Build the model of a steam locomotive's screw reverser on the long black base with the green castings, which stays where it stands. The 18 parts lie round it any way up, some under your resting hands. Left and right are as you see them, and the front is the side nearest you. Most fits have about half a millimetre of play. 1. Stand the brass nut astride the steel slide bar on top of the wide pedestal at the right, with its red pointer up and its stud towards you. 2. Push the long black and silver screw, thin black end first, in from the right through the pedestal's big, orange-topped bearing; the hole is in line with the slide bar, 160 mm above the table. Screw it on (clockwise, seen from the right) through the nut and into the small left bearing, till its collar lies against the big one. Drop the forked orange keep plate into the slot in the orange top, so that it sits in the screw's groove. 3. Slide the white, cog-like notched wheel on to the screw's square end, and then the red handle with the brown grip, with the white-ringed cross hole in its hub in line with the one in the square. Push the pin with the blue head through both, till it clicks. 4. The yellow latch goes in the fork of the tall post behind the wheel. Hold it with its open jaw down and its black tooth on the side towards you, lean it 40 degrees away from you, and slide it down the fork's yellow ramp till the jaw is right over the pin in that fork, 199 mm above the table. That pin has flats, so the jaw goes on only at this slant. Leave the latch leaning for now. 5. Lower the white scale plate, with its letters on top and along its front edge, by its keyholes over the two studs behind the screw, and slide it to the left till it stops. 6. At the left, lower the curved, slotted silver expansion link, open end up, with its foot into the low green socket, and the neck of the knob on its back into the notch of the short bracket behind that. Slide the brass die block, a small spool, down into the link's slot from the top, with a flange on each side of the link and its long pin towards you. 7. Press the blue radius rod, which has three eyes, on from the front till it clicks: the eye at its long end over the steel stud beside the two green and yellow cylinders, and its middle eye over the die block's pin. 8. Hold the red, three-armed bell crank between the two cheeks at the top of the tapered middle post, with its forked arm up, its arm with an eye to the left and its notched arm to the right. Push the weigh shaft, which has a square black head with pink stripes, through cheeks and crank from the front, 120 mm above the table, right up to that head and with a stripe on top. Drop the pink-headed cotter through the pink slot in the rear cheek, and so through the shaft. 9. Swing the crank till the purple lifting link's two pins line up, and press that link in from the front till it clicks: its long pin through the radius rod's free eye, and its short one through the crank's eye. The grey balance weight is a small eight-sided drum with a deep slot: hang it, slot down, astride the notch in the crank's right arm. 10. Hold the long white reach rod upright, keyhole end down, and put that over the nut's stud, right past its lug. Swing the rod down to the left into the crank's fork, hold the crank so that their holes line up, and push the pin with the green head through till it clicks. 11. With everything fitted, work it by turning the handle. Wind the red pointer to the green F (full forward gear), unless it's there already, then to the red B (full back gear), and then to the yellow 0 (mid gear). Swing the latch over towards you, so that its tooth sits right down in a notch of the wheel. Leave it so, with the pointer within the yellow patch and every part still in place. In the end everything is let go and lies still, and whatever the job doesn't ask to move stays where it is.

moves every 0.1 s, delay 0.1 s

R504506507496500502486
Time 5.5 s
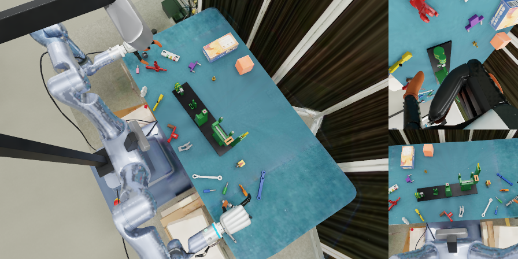C576 R544719227505557582578447532100e488651172 L447718401570564468568453556101e371650380

R508512514493499504486
R512517521492498507481
R515520523490498508486
R514517523491499507500
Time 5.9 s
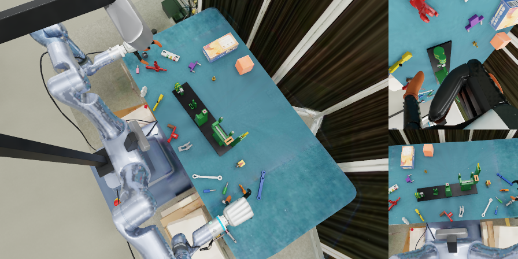C576 R548725233500566575581456539077e493649175 L447718401570564468568453556101e371650380

R513517523492499508487
R514520524492498509486
R515521526492497509500
R509512516496499505500
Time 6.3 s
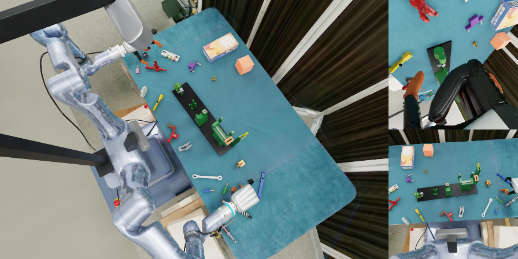C576 R554733242489575565584472546059e501646182 L447718401570564468568453556101e371650380

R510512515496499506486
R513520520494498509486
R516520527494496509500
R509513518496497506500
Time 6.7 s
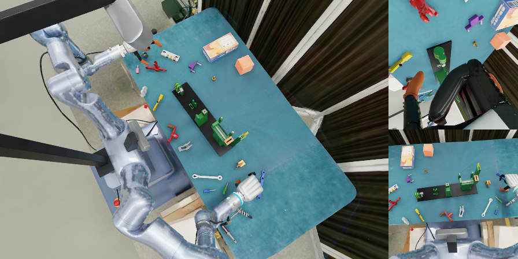C576 R559740250480578559585484550045e508645190 L447718401570564468568453556101e371650380

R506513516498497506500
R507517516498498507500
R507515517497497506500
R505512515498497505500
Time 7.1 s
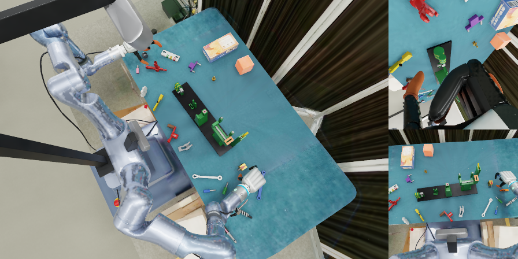C576 R562746256470578555584494554045e512646197 L447718401570564468568453556101e371650380

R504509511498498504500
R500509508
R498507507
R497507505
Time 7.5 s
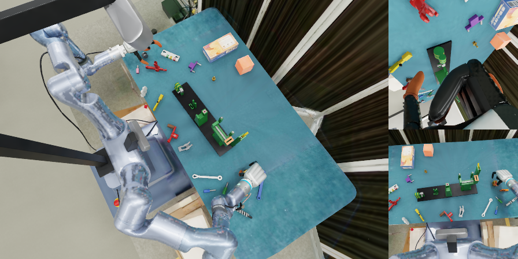C576 R564749261465578552583499556045e514647201 L447718401570564468568453556101e371650380

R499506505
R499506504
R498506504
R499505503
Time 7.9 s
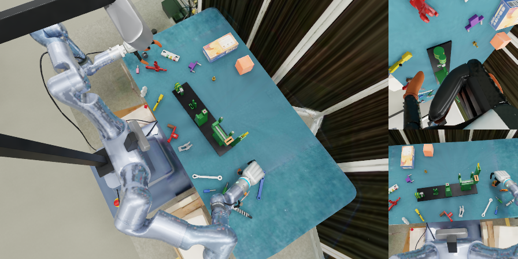C576 R563752262465578552583499556045e515650202 L447718401570564468568453556101e371650380

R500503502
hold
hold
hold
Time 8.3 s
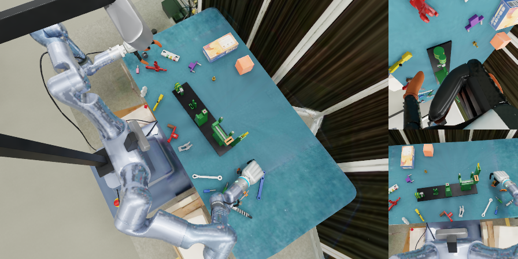C576 R562753263465578552583499556045e515650203 L447718401570564468568453556101e371650380

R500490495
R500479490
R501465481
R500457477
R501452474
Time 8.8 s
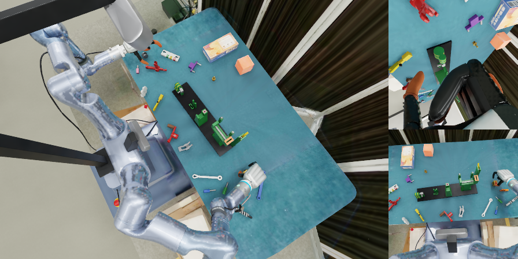C576 R562743258465577553583500556045e513640199 L447718401570564468568453556101e371650380

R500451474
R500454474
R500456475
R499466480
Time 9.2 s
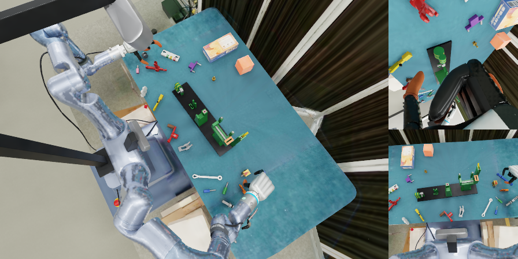C576 R562723248465577554583499555045e505623192 L447718401570564468568453556101e371650380

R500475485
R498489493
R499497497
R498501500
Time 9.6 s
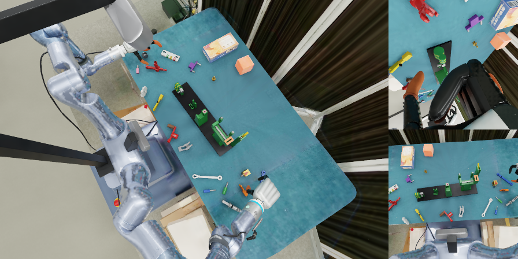C576 R562714244466578553583499556045e499616190 L447718401570564468568453556101e371650380

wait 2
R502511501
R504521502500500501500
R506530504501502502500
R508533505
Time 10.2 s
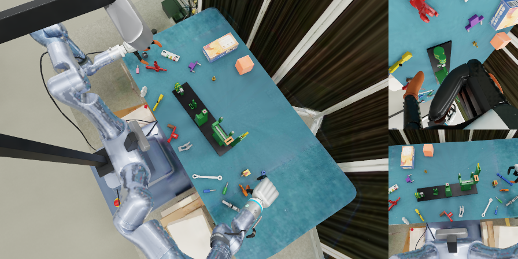C576 R564720244465578552583500556045e502621190 L447718401570564468568453556101e371650380

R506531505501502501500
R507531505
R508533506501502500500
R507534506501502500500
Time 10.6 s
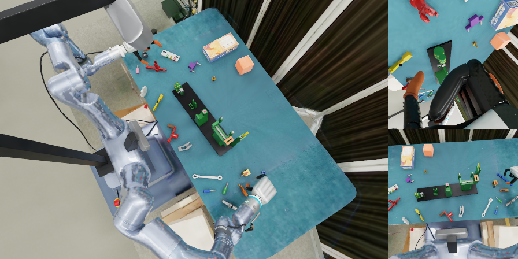C576 R567733245466578553584500554045e507632191 L447718401570564468568453556101e371650380

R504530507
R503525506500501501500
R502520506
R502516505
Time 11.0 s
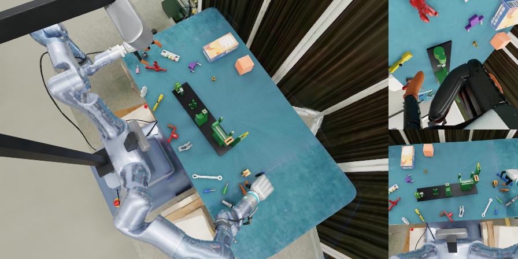C576 R569745248467577554585500552045e510643194 L447718401570564468568453556101e371650380

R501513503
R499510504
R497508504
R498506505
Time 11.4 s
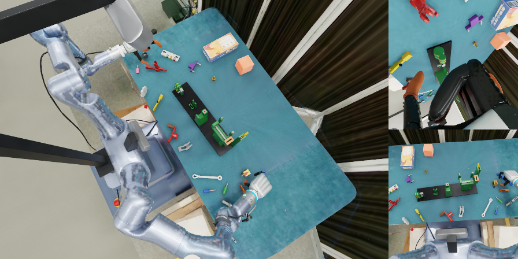C576 R569750249467577554585500552045e511648195 L447718401570564468568453556101e371650380

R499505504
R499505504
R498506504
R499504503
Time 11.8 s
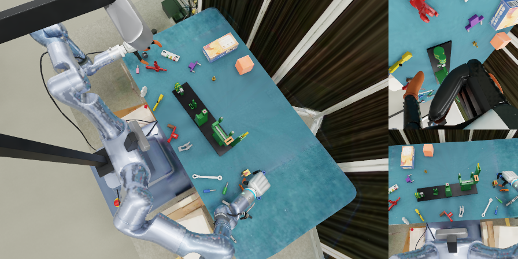C576 R568752251467577554585500552044e512650196 L447718401570564468568453556101e371650380

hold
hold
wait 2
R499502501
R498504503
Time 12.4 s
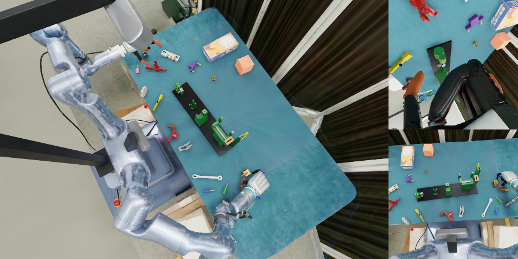C576 R568753251467577554585500552044e512651197 L447718401570564468568453556101e371650380

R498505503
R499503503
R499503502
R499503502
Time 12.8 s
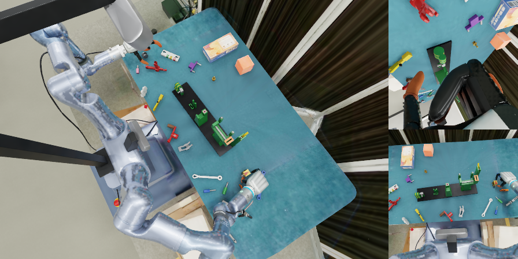C576 R568755252467577554585500552044e512652197 L447718401570564468568453556101e371650380

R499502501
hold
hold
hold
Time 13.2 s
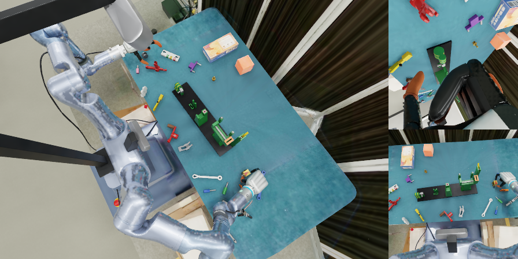C576 R567755253467577554585500552044e512653198 L447718401570564468568453556101e371650380

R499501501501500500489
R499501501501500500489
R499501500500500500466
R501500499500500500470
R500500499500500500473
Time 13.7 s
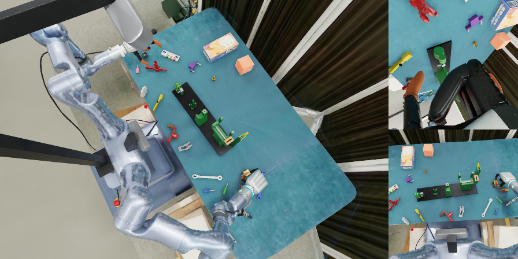C576 R567755253467577554585500552032e512653198 L447718401570564468568453556101e371650380

R500500500500500500473
R500500500500500500473
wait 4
R500489500
R500478500
R500462505
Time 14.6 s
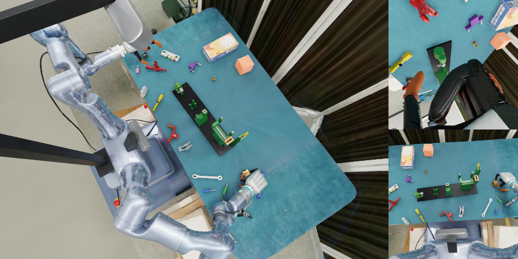C576 R566753253466577554585501553032e512650197 L447718401570564468568453556101e371650380

R497453509
R492450515
R490450517
R487451522
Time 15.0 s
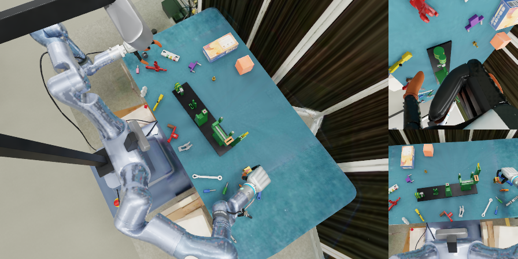C576 R563736257466577554585501553032e511634198 L447718401570564468568453556101e371650380

R487452523
R485454525
R484456525
R481459528
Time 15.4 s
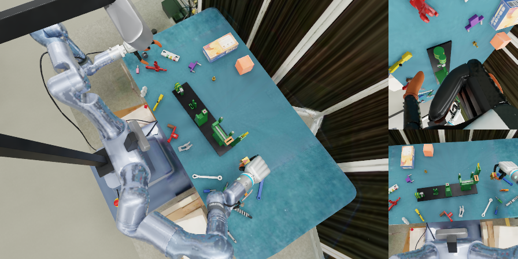C576 R556717267466577554585501553032e508616205 L447718401570564468568453556101e371650380

R479461531
R480469530501499500490
R483477527
R483483524
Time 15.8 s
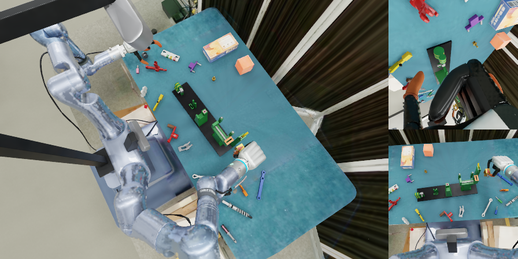C576 R548703279465577554584501554032e503604213 L447718401570564468568453556101e371650380

R481488527
R480494529
R479498528
R480505527
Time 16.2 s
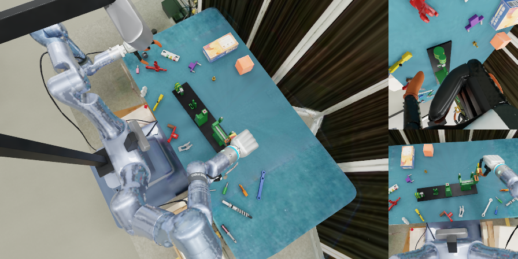C576 R540700290465577554585501553032e502602222 L447718401570564468568453556101e371650380

R481510527
R479514526500499500490
R485518519
R492519513
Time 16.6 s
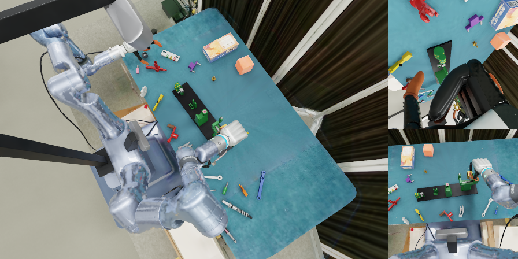C576 R532705300465577554584501554032e505606235 L447718401570564468568453556101e371650380

R496517508
R497513507
R498510506
R500507504
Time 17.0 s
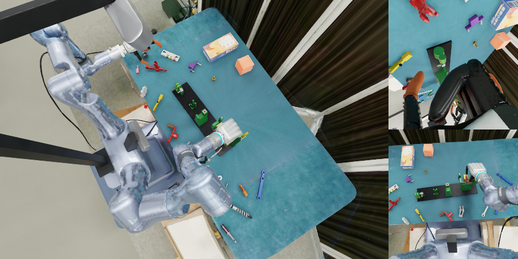C576 R529712303465577553584501554032e508612242 L447718401570564468568453556101e371650380

R501506502
R502506501
R502506500
R502506500
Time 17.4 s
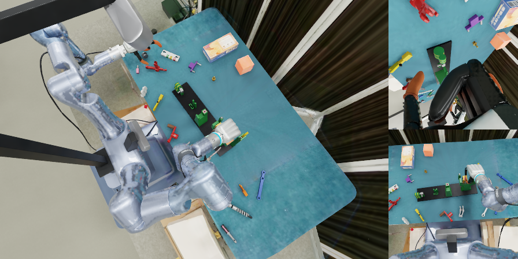C576 R529715304465577553584501554032e510616244 L447718401570564468568453556101e371650380

R502506501
R502503501
R502500501
R503499501
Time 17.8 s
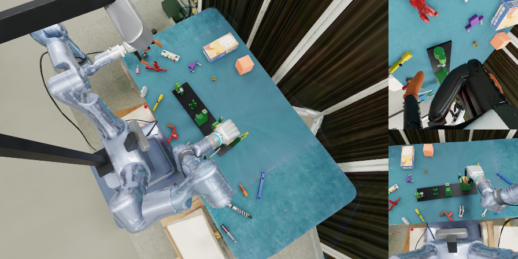C576 R528717304465577553584501554032e511618245 L447718401570564468568453556101e371650380

R503499501
R502499500
R501499500
R501499501
hold
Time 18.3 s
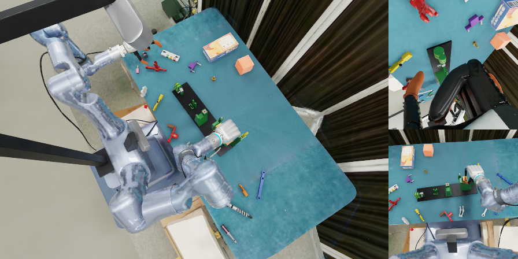C576 R529717304465577554584501554032e511618245 L447718401570564468568453556101e371650380

hold
R502498500
R502498500
R501499501
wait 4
R501502500500498499490
R500504499499497498490
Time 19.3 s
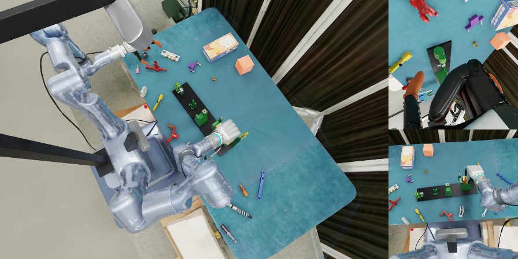C576 R529717304465577554584500555032e511618245 L447718401570564468568453556101e371650380

R500505498
R500504500
R500504500
R500503500
